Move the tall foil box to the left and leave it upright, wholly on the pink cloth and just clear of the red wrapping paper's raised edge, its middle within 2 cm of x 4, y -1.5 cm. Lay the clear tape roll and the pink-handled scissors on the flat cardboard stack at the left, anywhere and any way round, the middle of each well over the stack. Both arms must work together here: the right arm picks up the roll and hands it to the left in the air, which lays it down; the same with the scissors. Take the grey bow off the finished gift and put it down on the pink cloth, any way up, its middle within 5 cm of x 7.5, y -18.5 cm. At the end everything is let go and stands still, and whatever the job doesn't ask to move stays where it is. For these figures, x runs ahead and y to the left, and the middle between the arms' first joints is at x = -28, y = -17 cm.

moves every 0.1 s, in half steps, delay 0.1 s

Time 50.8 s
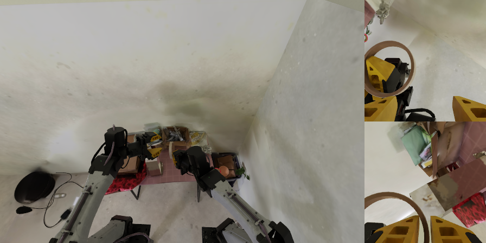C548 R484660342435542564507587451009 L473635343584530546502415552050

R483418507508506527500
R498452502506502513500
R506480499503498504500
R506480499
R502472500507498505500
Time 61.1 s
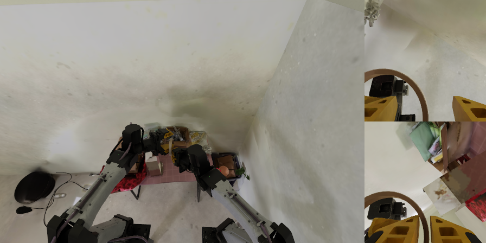C548 R483655342434537565498586449009 L485640351585528545503413549050

L498506500496498501495
L498506500496498501495
L498504500496498501490
L498504500498498500490
L498504500498498500490
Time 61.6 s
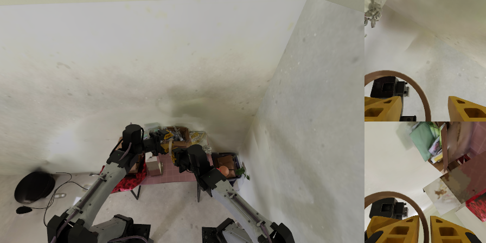C548 R483655342434537565498586449009 L485640351584529545503414550040

L498504500498498500490
L498502500498498500490
L498500500498498500490
L498500500498498500490
L498500500498498500490
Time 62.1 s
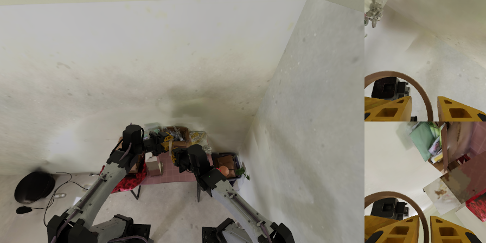C548 R483655342434537565498586449009 L485641351584529545503414551020

L498500500498498500491
L500500500500498500493
L500500500500500502495
L500500498500500502495
L500500498502500502495
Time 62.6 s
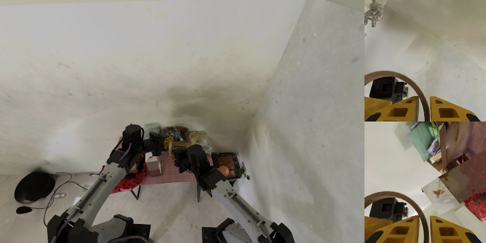C548 R483655342433538564499586448009 L485640351584529546502414552009

L500500498502500502495
L500500498502500502505
hold
hold
hold
R500498500500500500528
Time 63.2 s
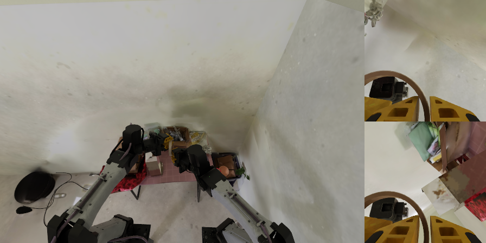C548 R483655342433538564499586448009 L485640351584529546501415552008

R500500500500500500528
R500504498498500498516
R502508498
R502508498
R502508498
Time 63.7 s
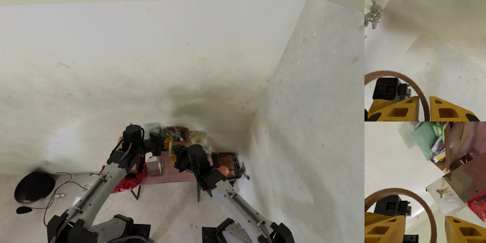C548 R483654343433536565498587450036 L485641351583530546502414551008

R502508498
R523528478489500494500 L469466498510504501500
R545546461482500490500 L439432497520504499500
R565522458495492482500 L413428517532504512500
R574502465508484475500 L405430530542506524500
R560532485510472458500 L403454540549506543500
R543552502511462448500 L401476555551504557500
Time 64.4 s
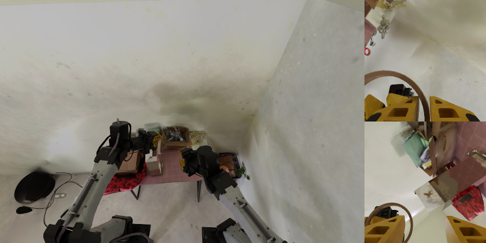C548 R494657338437546563507584446036 L471637352580536548510413549008

R533556507516456443500 L399482559556504565500
R535556505518452441500 L398478561558506566500
R543546506523454438500 L394486560556508569500
R552542513527458435500 L390498561553510571500
R552544511525458436500 L385524559545514572500
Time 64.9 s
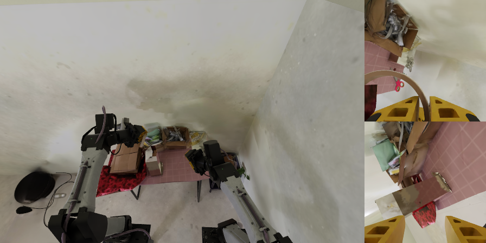C548 R504666339444564552548577458036 L451638360566550556543414527008

R556548510523458434500 L381542560541518575500
R556550510521456434500 L377566560533524574500
R558550510521456434500 L377580558527528575500
R558550510517452437500 L375592559525532575500
R560550509513450439500 L373600559523532575500
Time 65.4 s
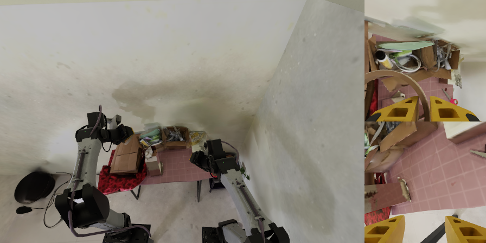C548 R514674341457576548581556484036 L430653370549565558577436507008

R552548509509442448500 L385606555520530570500
R543546506504434457500 L396618548513528563500
R544546508500432460500 L433626540505522546500
R544546508500430460500 L462626542503518534500
R546546508498428458500 L485606535501512520500
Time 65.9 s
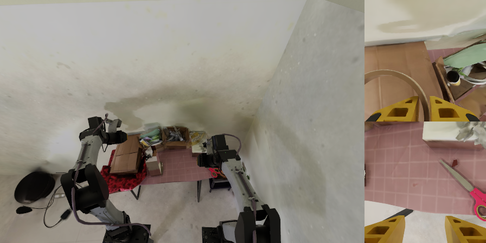C548 R524682344467587537594529517036 L412675380533574558594469486008

R551548507498430456500 L494588529500508512500
R558554508498430458500 L501566524499504506500
R562560507498428462500 L501554520
R563576505497430468500 L499540506492496499500
R563588501498430472500 L499532496489494496500
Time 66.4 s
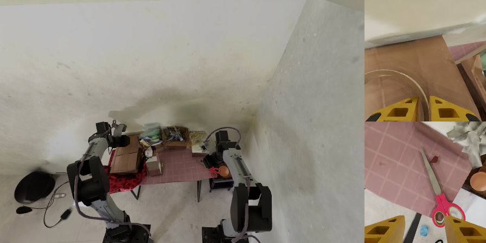C548 R534691348475594524583508555036 L411688385531576558595476481008

R552580494497442480500 L499522496491494495500
R538574480492452487500 L500520498491494495500
R518556471489468492500 L498516502493496497500
R508546469487480496500 L498516502495496497500
R496524470490490503500 L497514505495496497500
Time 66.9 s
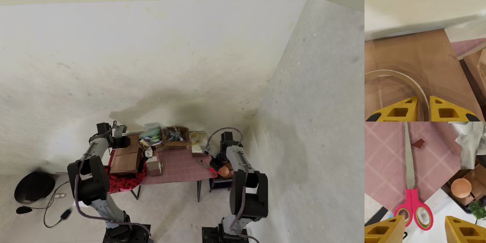C548 R542700351479596521563497577036 L412690384531577556595474483008

R488510473493494507500 L499514504495496497500
R488510473491498509500 L497514505
R490512475491500509500 L497514505
R490512475491500507500 L497514505
R492512475491500507500 L497514505
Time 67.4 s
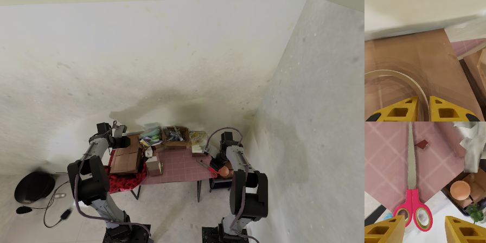C548 R542700351478595521560497580036 L412690384531577556595474483008

R492512475491500505500 L497514505
R492512475491500505500 L497510505
R494512475491500505500 L499504504
R494512475491500505500 L499498504
R494512475491500505500 L499496504
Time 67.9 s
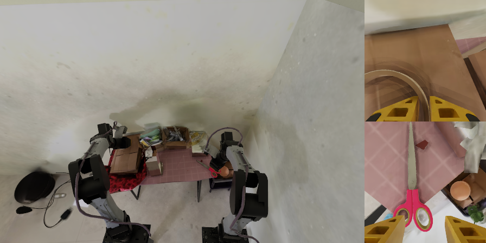C548 R542700351478595521560497580036 L412692383531578554595472485008

R494512475491502505500 L499496504
R494512475491502505500 L499496504
R495512479493502505500 L497496505
R495512479493502505500 L499496504
R495512479493502505500 L499496504
R495512479493502505500 L499496504
R495512479493502505500 L499496504
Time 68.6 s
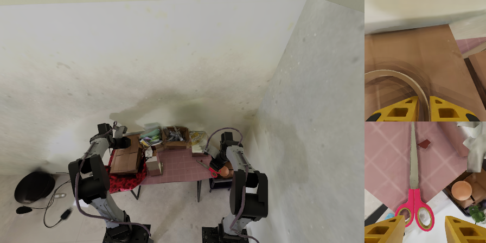C548 R541700350477595519560498580036 L412692383531578554595472485008

R495508482495500505500 L499496504
R497504490 L499496504
R497500496 L499496504
L499496504
L499494504
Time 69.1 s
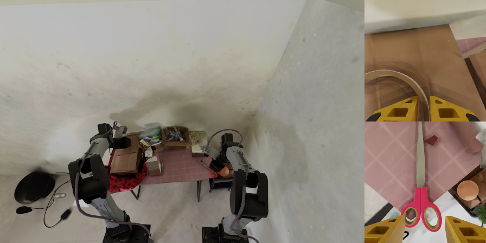C548 R541701348475595517560501580036 L412693383531578554595472485008

L499494504
L499494504
L499496504
L499494504
L499494504
L499494504
L498494502
L498496502
L498496502
L498496502
L498496502
L498496502502500502521
L500496502502500502521
L500496502500500500511
hold
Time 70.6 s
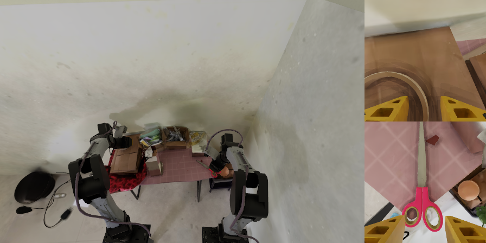C548 R541701348475595517560501580037 L411692384531578555595473485028

hold
hold
R482504527503502490500 L487444496509500505500
R461508554505504481500 L473386496520500509500
R452528562500506476500 L483352482522498515500
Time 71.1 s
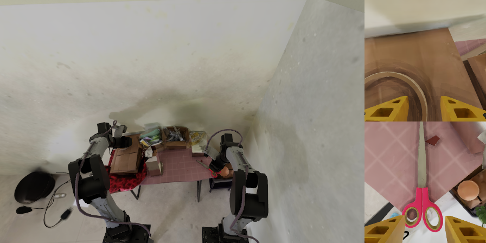C548 R539701349476596517560500580037 L411690384531578554595472485028

R456548559494510475500 L499332464523498519500
R478566527487512480500 L515354435517494522500
R493572505488510484500 L522388416509488523500
R503562504492510489500 L519418424507488521500
R502560500493506491500 L513442437505488518500
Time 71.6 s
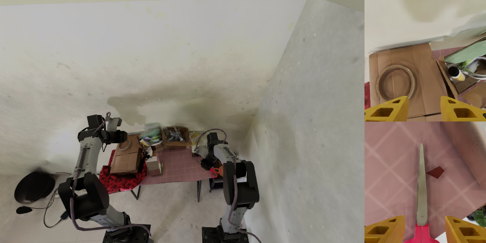C548 R532710354486598515560497580037 L413663375521575563598484486028

R502560484484504490500 L500478460500490512500
R502554469478504491500 L498502472495492507500
R502542473483502492500 L498530484490496501500
R501532482489502494500 L498548488484498498500
R506516499495502497500 L499546490486498498500
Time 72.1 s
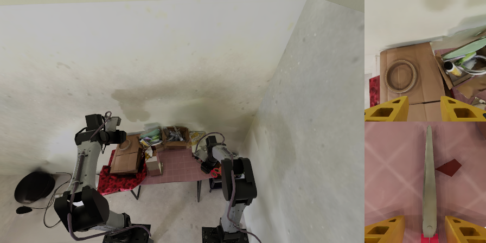C548 R532716351487599509561501579037 L414657371514575565599491489028

R509506509500502502500 L501542490488498498500
R509506509 L500530488492498499500
R505508507 L502524488492498499500
R501508506 L502524488494500499500
R499508506 L502522488494500499500
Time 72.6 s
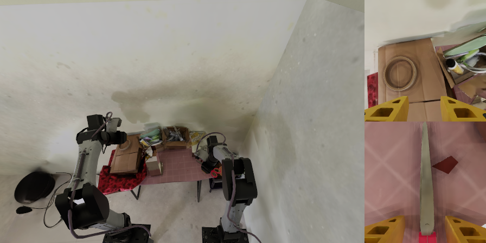C548 R533716351487599509562501579037 L414660371514577562599490490028

R501508506 L502522488494500499500
R501508506 L502522488494500499500
R501508506 L502522488494500499500
R501508506 L502522488494500499500
R501508506 L503516490
R501508506 L501508494
R501508506 L499502496
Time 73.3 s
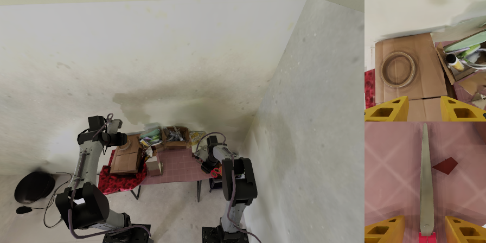C548 R533716352486599509561501579037 L414663370515578560599489490028

R501508504
R501506504
R501506504
R501506504
R501506504
R501506504
R501506504 L500496498
R500506502 L500496498
R500506502 L500496498
R500506502 L500496498
R500506500 L500496498
R500506500 L500496498
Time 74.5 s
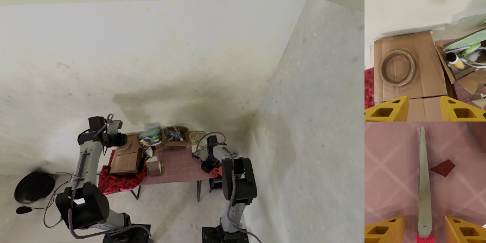C548 R533716352486599510561501579037 L414664369515579559599488491028

R502506500 L500494498
R500506500 L500494500
R500506500 L500494500
R500504500500500500464 L500494500
R500500500500500500464 L500494500
R499500494498500500488 L500494500
R499500494 L500494500
R499500494 L500494500
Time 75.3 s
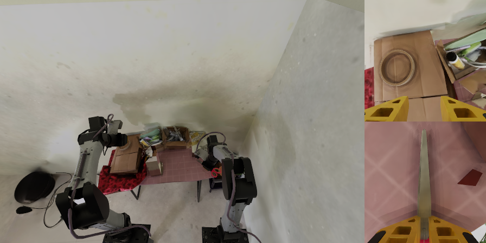C548 R533716353486599511561500579005 L414664369515579559599489491028

R499500494 L500494500
R499500494 L500494500
R499500494 L500496500
R499500494
R499500494
hold
R499500496
R499500496
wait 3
R488458512508500501496 L508480497503500493500
R476414528516500502496 L513462494508500487500
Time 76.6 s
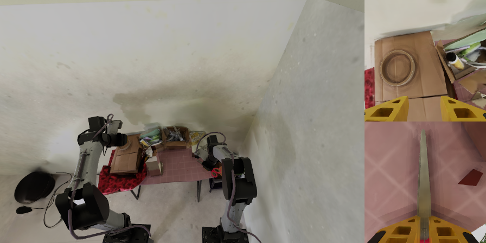C548 R533716353486599510561500579006 L414663369515579560599489491028

R470394529521504503496 L514440486511496480500
R463382536527506506496 L514422482515492476500
R456366520524518515496 L517426481512490468500
R450358505522528523496 L519438479506488461500
R463376495515544536496 L529456476500488456500
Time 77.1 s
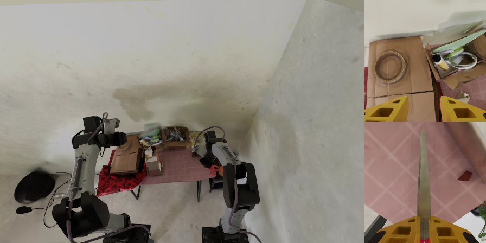C548 R528702351485598512563501577006 L417655365521574564597479493028

R478400487509556545496 L535466475495490452500
R480412491506560554496 L540474472493490451500
R477416495506560558496 L542482468491490449500
R468416490507556560496 L542480468490488447500
R465416485505554562496 L541484466488488447500
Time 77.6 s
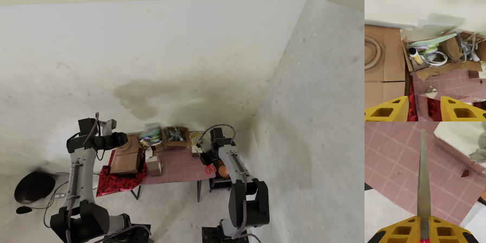C548 R524686349466591524582517554006 L424650359535569563589454501028

R467416479501554564496 L540480468488490447500
R467416479499552565496 L540478468488490447500
R460414477493548566496 L538474472490490447500
R456414476488546568496 L539470476494490448500
R441414472478534572496 L545470475493494449500
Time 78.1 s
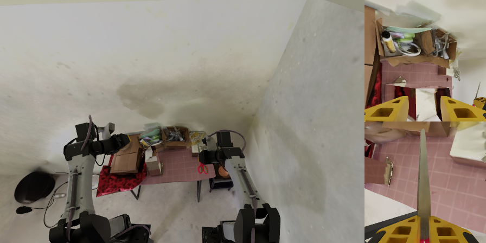C548 R518673346446574540584546528006 L431646353549560564572431509028

R426416466472524573496 L552472470488496447500
R423418469466516574496 L562474467484500448500
R422418467464512574496 L567474464482500448500
R428416466462512574496 L573474463480502448506
R430414464460510573496 L575474459476502447506
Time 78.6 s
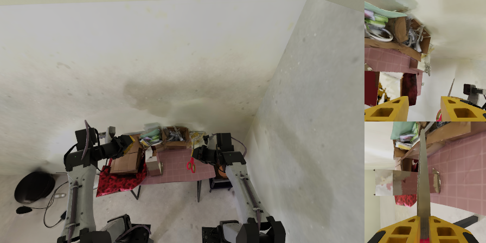C548 R507661343426554540561579505006 L441640347561547564551415514030

R432412461454506573496 L577474458470504448511
R432414461450502572496 L579476458466506448508
R429426474439496567496 L578480464463504453511
R429438484428490561496 L574486467459500455508
R432432492429484555496 L572486467459500457511
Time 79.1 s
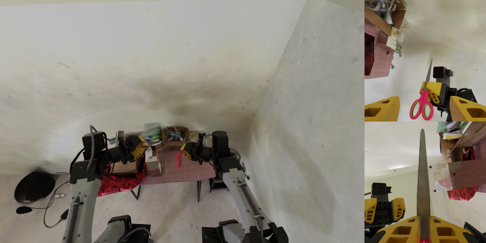C548 R494646342410526535522597486006 L456633339574535557527406522047

R437424495434480548496 L568488470458500460508
R450422491449482540496 L557492476461498465508
R462424487462484532496 L548496483461498469505
R478444487473488520496 L535502491466496477500
R486460490483492511496 L526504496471496482500
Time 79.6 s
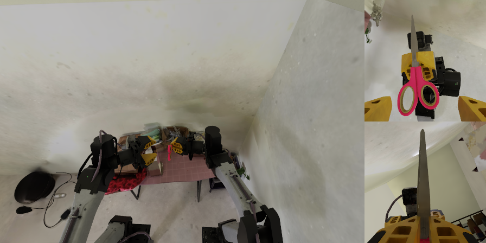C548 R483638342403510521500590456006 L470628331583525549508407535060

R504484497490500503496 L516526510470496490500
R515502504496504501496 L509544521469496496500
R515500504 L505542523476498500500
R510498503 L505530518482498501500
R506496499 L504524512486500500500
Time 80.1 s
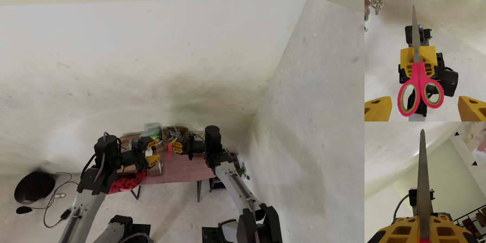C548 R484638342402510520498586448006 L472629331584526548502411545060

R504496497 L503520510488500502500
R504496497 L503520508490500501500
R504496497 L503518508490500501500
R504496497 L503516508492500501500
R504494497 L503516508492500501500
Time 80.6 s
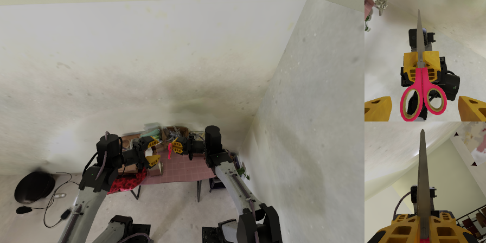C548 R484639342402510520498586448006 L472631332584528547502412548060

R504494497 L503516508492500501500
R504492497 L503516508492502501500
R502492498 L503516508492502499500
R502492498 L503512506492502499500
R502492498 L503512506494502499500
R502492498 L503510504494502499500
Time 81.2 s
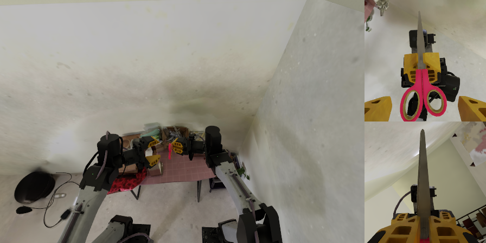C548 R484639342403510520498585448006 L472631333584528547502413549060

R502492498 L503510504494502501500
R502492498 L503510504494502499500
R502492498 L503510504494502499500
R502494498 L503510504
R502494498 L503508504
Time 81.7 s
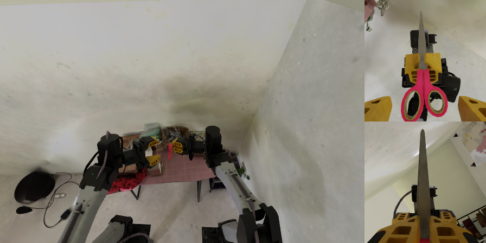C548 R484639342403510520498586448006 L472631333583529547502413549060

R502494498 L503508504
R502494498 L503508504
R502494498 L503508504
R501494496 L503508504
R500494498 L503508504
R499494496 L502504500
R500494498
R500494498
R499494496
R499494496 L507506519502500500500
R499494496 L514512538504500499500
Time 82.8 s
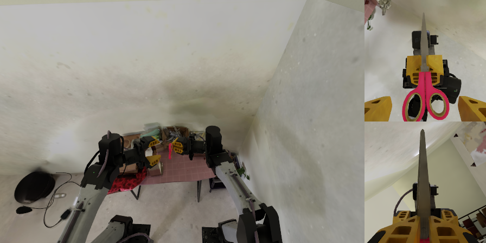C548 R484639343403510520498586448006 L473632333584529546502414550060

R500494498 L520526556502498500488
R500494498 L524544567496498503488
R500494498 L526548565494496503490
R500494498 L526542557496494503500
R500494498 L532524540
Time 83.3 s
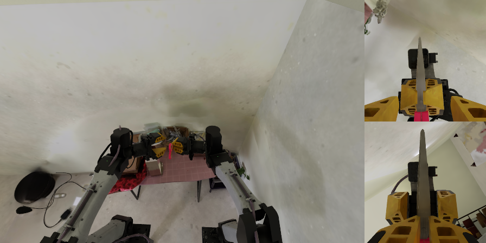C548 R484639343403510520498586448006 L478638345585528545502413550046

R500496498 L537520533498494502500
R500496498 L537518529498494502500
L533514530500494500500
L517516522496492503500
L506522511492492503500
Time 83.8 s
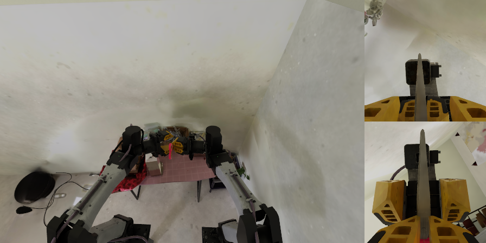C548 R484638342402509520498586449006 L485641350585528544503414550045

L499516506495494505500
L499512504496496503500
L499508506498496502460
L499506506498496502460
L499506506500496502480
